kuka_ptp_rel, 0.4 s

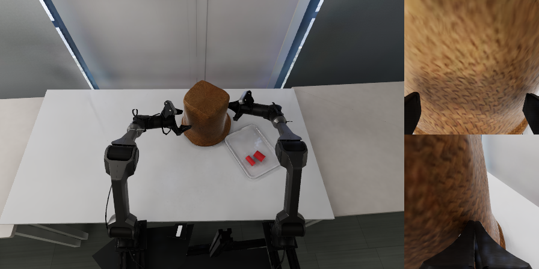R joints 2 140 -106 85 59 -109, 572 -117 138, 43 84 -33, 88 -47 -6, 0. L joints -4 126 -83 -87 54 115, 492 94 130, 38 -82 -43, -90 -43 2, 96. Camera -141 32 1073, 50 -2 -86, -1 -100 1

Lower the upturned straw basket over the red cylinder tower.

R: PTP_REL {A1 0.13, A2 0.19, A3 -0.31, A4 0.05, A5 0.59, A6 0.68}
L: PTP_REL {A1 -0.11, A2 -0.09, A3 0.54, A4 -0.39, A5 -0.46, A6 0.71}
L: GRIP(95.8)
